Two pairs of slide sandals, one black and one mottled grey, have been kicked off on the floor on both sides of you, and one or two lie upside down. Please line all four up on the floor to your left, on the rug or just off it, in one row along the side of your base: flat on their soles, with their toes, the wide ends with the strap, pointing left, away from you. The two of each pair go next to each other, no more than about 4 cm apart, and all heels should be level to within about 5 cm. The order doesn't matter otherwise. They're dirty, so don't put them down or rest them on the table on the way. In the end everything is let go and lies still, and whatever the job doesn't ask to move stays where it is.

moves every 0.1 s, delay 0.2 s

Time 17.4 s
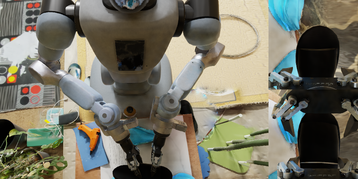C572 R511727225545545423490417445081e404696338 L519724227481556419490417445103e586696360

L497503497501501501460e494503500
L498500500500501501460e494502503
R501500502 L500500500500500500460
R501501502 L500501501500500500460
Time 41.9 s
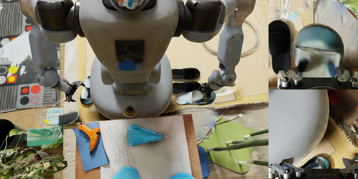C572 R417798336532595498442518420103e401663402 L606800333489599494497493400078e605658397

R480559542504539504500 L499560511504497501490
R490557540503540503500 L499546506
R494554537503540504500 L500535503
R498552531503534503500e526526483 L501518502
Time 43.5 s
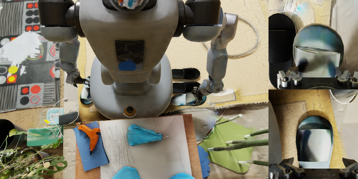C572 R408846362512597480401514507103e429689390 L605831338487599500502500400078e597680382

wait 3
R501505500 L504515501
R502510500501500499500 L507529501
R503509500 L506526500
R503509500 L507525499500500500490
R503509502500499499500e491505487 L508527499
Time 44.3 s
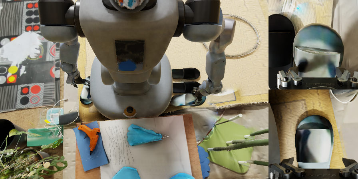C572 R408849361512597481401514507103e428690388 L606838339487599500502500400078e595684378

R503509501e490505487 L507526500
R501506503 L505515500
R504507502501500498500 L503512499
R503509501 L503513499
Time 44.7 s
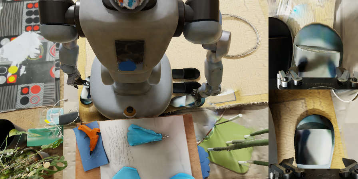C572 R409852361513597481401515505103e425693383 L609847339487599500502500400078e592691367

R502509499 L502513499501501500490
R503508501 L502511499
R503507503 L502509499
R502506502501500499500 L502508500
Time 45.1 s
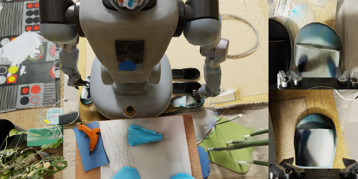C572 R410855361514597481401516506103e425695378 L610852339487599500500500400078e590694359

R502505502 L502508500
R502505501 L502508500
R503504501 L502506500
R502503501501499499460 L501503500
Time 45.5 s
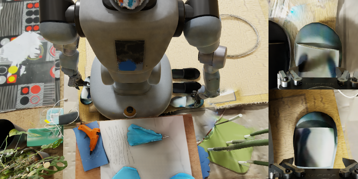C572 R410857361515597482401516506103e424697373 L610855339487599500501500400078e588696353

R501501501501499499460
R501500500500500499460
R497498500500501501460e496500498
R496499501500501501460
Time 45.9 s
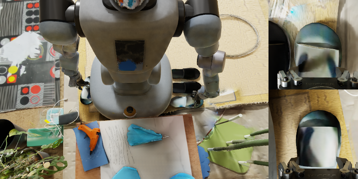C572 R412858361517597482402518504075e424698371 L611856339487599500501501400078e587698348

R496499500500500501460e498501495
R496500501500500501460e499502493
R496500501e499502493
R497500501e499502493
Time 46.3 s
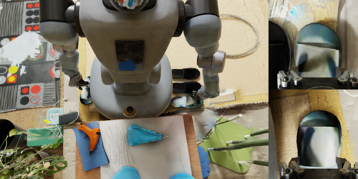C572 R411858361517597482402518505075e423697372 L611856339487599501501501400078e587698348

R497500501e499502493
R498500501e499502493
R498500500e499502493
Re499502493
Re499502493
R496496500 L501500500500500500526
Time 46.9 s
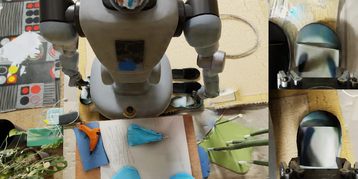C572 R411858361516597482402517505075e423697373 L611856339487599500501501400078e587698348

R493492500 L501501500500500500526
R491487500 L500489500500500500523
R493484499 L498477500500500500508
R495485498 L501462500
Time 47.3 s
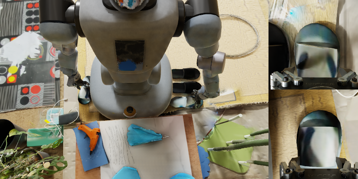C572 R408856362515597483401516506075e422695376 L611856338487599501501501400099e588697350

R496487498 L500455498
R501493498 L499470496
R504497499 L499489497
R506499499
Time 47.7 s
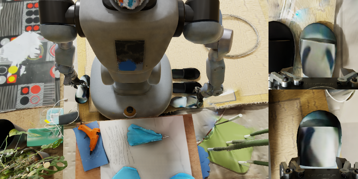C572 R404850361515597482401516506075e421691383 L611841339487599501501501400103e594688371

R506499501
R506500502 L501500501
R506500501 L501500501
R504500500
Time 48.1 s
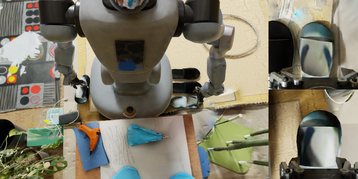C572 R404850361515597482401516505075e421691383 L610841338487599500500500400103e595687373

R503500500
hold
hold
hold
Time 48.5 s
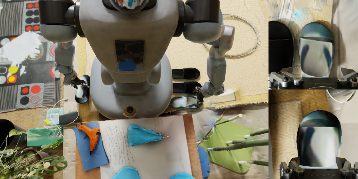C572 R405850361516597482402517505075e421691384 L611841338487599500500500400103e595686373

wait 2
R497488500 L494492499499502500500
R495475500 L488484498498504500500
R494456492495495501490 L477471496496507500500
R495444482490490502490 L471461493494509500500
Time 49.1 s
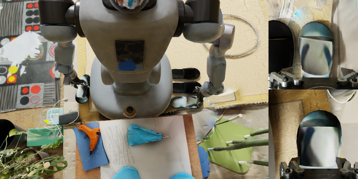C572 R405846362516597483402517506075e420686390 L608838339487599500499499400103e596683378

R500434474486486502490 L463454493493511500500
R505430469484483502490e482447538 L461450493493512500500
R509429466484483502490e481447531 L459448491493511500500
R513430465485484502490 L461448490492510500500
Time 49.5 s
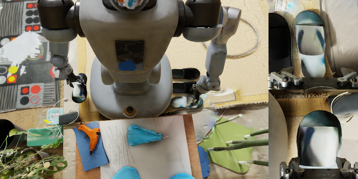C572 R404825356517594472402515490075e418672404 L598824337488599494488492401103e599673389

R518432464486484503490 L461447489492509500500
R519432463487485503490 L461447490493509500500e499467524
R524434461488485503490 L461447486492509500500e497470521
R527437460488485503490 L463448483491507500500
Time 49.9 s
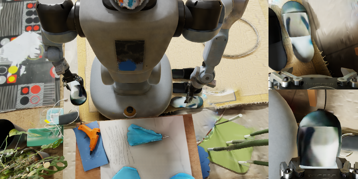C572 R409798343522588459406507466075e412653414 L584804334488598485475483405103e601659399

R532440456489485503490 L464449479491506500500
R534442456490486503490 L465449476491506501500
R537445452491487503490 L466451469491505501500
R538448452491487504490 L469453465491504501500
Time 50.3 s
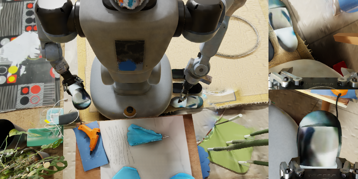C572 R420775328528583452416497447075e409640418 L570785327487596475466472410103e601649406

R539450448491487504490 L470456459490503501500
R540452448491488504490 L473458457490503501500e494505502
R542454445491488504490 L473460454490502502500
R543455443490489504490 L474460451490502503500
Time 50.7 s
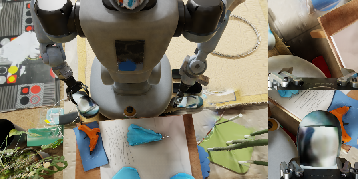C572 R436754308532580449428485432075e405638416 L558765312484592463462460417103e600646407

R544457442489489504490 L476461449489501502500
R545460443489490503490e480541470 L475462448489501502500
R546465441488490503490 L474463448489501503500
R547468440487490504490 L476462447489501503500
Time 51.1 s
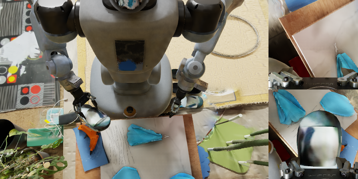C572 R452739287535576444440472425075e399650407 L549751294482586452462449423103e599653405

R550476440486490503490 L476463448489500503500
R552481440486490502490 L475463447488500503500e486540480
R553490443487491503490e522563447 L473465448488500503500
R554492444487492504490e532559449 L473466448488500502500
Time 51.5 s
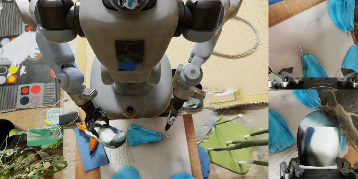C572 R469730267538568438451458424075e396669392 L541739276479578442464438430103e596665399

R558495448487491504490 L471467448488499502500
R558497449486491504490 L469468449488498502500
R554500456488491504490e537533457 L469473455490498502500
R549500462489492505490e538527464 L470477460491499501500
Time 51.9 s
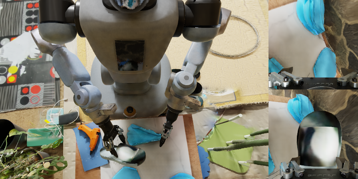C572 R494728243543557430465439428075e408692369 L530725254479566428467426442103e588682388

R537500471492495504490 L477483470492499501500
R528500479494496502490 L482487478494499501500e484516482
R513499488497498501490 L490494489
R504499494 L495497495
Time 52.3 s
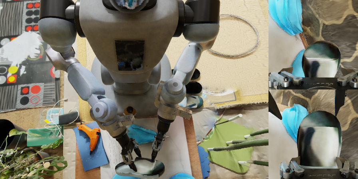C572 R508728232546552428474430433075e418700357 L522719242480558421469420448103e580692379

R500498497
R500498497
R499498497
R499498497
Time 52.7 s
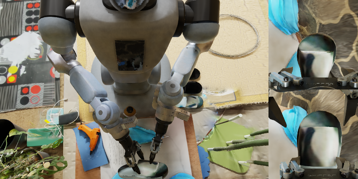C572 R511728230547551428475429434075e419701355 L520718240480557421470419449103e578694377

R499499498
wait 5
L498504494
L497509487
L495513482501501500500
L494515480e500509477
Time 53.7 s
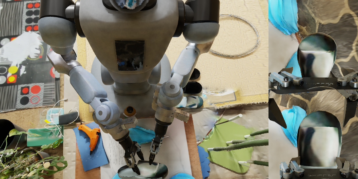C572 R511728230547551428475429434075e419701354 L520719239480557420469419450103e578694375

L495514480e502507478
L496513482
L497510487
L497507490
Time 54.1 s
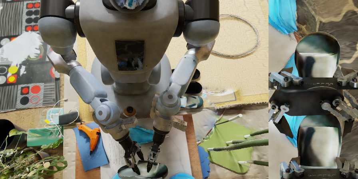C572 R511728230547551428475429434075e419701354 L518725230479558421469420449103e577698367

L497504495500500501460
L497502498500500501460e508499493
L498501500500501500460e509498494
R502500501 L499500500500501500460
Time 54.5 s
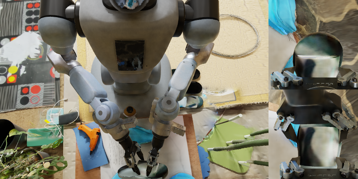C572 R510728230546551428475429434075e419701354 L517727228479558421470419449085e576699364

R502500502 L499500500500500500460
R502500502 L499500500500500500460
R502500501
R502500501
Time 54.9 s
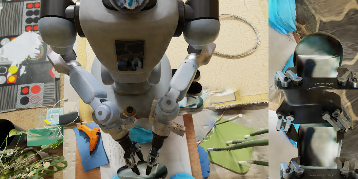C572 R510728230546551427475429434075e419701354 L517726228479558421469419449085e578699363

R502500501
R502500501
R501499502500500500529
R501499502500500500529
R496494509500500500526
R486492514500500501510
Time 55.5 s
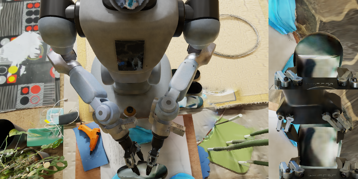C572 R511727230547551428475429434094e418700355 L517727228479558421469420449085e578699364

R473487522 L506499510500500500490e512493507
R464482526e481483538 L512499521501500499490e518488518
R452484522e477477542 L521501539502501498490
R442488515 L527501549503500498490
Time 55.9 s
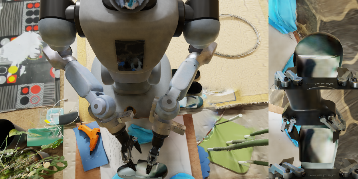C572 R506722237548551428476429434103e413697361 L518727230479558421469420449085e581697366

R439494508 L533502559504500498490
R445495506 L533501564504500498490
R458498504 L535503567505500496490e526434559
R467499502 L534505567506499496490e520428555
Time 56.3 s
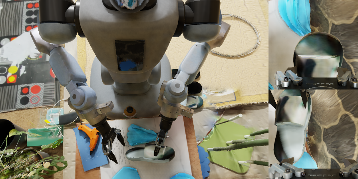C572 R484717244548551428476429434103e402687374 L530727253480562424466423446085e593679385

R481500501 L533507567507499495490
R490501499 L533509568507498495490
R496501499 L533512567509498493490
R495502498 L535517567511498491490
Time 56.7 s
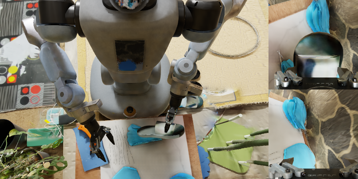C572 R477717245547551428476429434103e397681378 L541729275484568428464428441085e600656402

R495502498 L536521561512497490490e496446517
R495502498 L539527560513497489490e492459514
R496502499 L544532553515495488490
R497502500 L549535548516494487490
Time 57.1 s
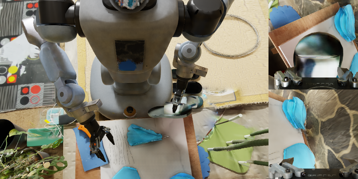C572 R477717245547551428476429434103e397681378 L556738303496580440457444429085e602631410

R498501500 L552537534515493488490
L555541527515492488490
L556544513513491490490
L554546506511489493490e495545492
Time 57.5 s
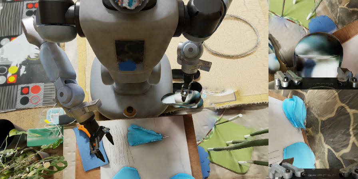C572 R476717245547551428476429434103e397681379 L574751319513590458457467416085e600630412

L554550499510489496490e494549488
L551553498510488498490
L548557494509488501490
L542561491508488505490
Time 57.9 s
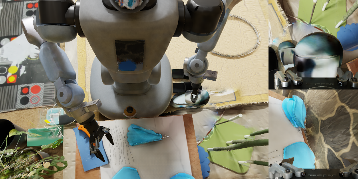C572 R476717245547551428476429434103e397681379 L593771323524595478469486406085e599647407

L532564485507488508490
L523566480505488510490
L504565473503487512490
L493563471502487513490
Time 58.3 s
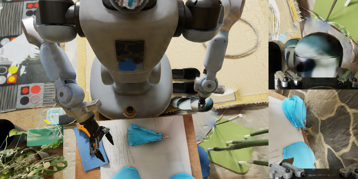C572 R476717245547551428476429434103e397681379 L605799317514599493488495401085e598669393

L490558474501490510490
L495554484501493506490e478536463
L497543496501497503490e482525474
L500533500
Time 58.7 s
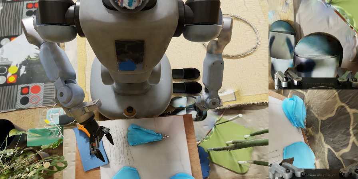C572 R476717245547551428476429434103e397681379 L602819308501600495501495400085e593685380

L504517502
L502506501
hold
hold
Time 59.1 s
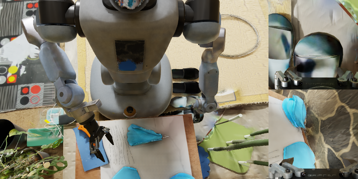C572 R476717245547551428476429434103e397681379 L601830308500600496503496400085e588691372

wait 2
L504511501
L507523500
L511534502
L515539502
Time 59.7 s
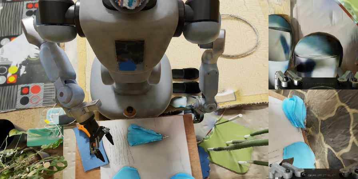C572 R476717245547551428476429434103e397681379 L603834307500600495503495400085e587693368

L517538504
L516534504
L511529504
L508526505
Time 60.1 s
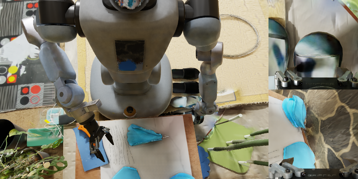C572 R476717245547551428476429434103e397681379 L609849307500600495502495400085e585697354

L505520505
L503515505
L501508505501499500519
L500503505501499500519e496501491
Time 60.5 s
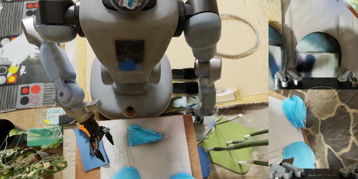C572 R476717245547551428476429434103e397681379 L611857307500600495502495400085e583700340

L500489504500500500517
L499476501500499500506
L500457507
L497445510
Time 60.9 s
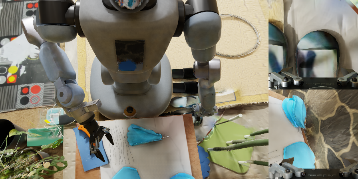C572 R476717245547551428476429434103e397681379 L611854309500600497503497400103e583698346

L493438524
L490437534
L488438544
L488439545
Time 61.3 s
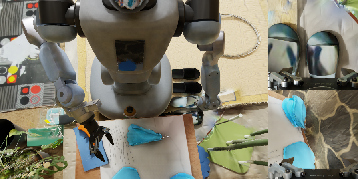C572 R476717245547551428476429434103e397681379 L608831317500600496503496400103e588688376

L490445541
L491451537
L494462528
L496471522
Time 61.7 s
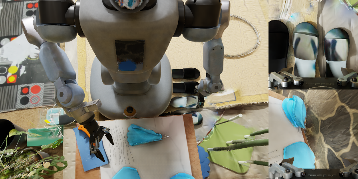C572 R476717245547551428476429434103e397681379 L604810333500600496503496400103e589673398

L498485511e494487514
L500495506e494496507
hold
hold
